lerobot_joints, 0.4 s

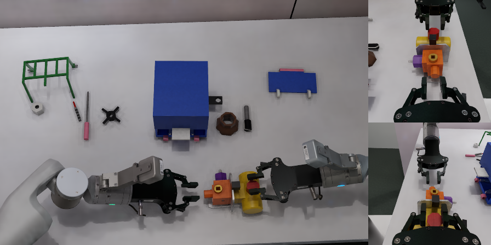R joints 77 53 -116 -65 82 -32 71, 433 -196 94, 2 97 -26, 100 -2 0, 24. L joints -56 36 81 -78 -50 2 -43, 439 -68 59, 2 -94 -35, -100 -1 0, 22. Camera 114 -25 1039, 45 -4 -89, -9 -100 0
{"right_j1.pos": 77.3, "right_j2.pos": 53.0, "right_j3.pos": -115.5, "right_j4.pos": -64.9, "right_j5.pos": 81.5, "right_j6.pos": -31.9, "right_j7.pos": 71.1, "right_grip.pos": 35, "left_j1.pos": -55.5, "left_j2.pos": 36.2, "left_j3.pos": 80.7, "left_j4.pos": -78.4, "left_j5.pos": -50.4, "left_j6.pos": 1.7, "left_j7.pos": -43.2, "left_grip.pos": 32}

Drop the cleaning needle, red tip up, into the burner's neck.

{"right_j1.pos": 77.6, "right_j2.pos": 53.6, "right_j3.pos": -115.4, "right_j4.pos": -64.7, "right_j5.pos": 81.7, "right_j6.pos": -31.8, "right_j7.pos": 71.6, "right_grip.pos": 35, "left_j1.pos": -48.7, "left_j2.pos": 48.2, "left_j3.pos": 75.6, "left_j4.pos": -93.8, "left_j5.pos": -57.4, "left_j6.pos": 10.7, "left_j7.pos": -15.5, "left_grip.pos": 30}
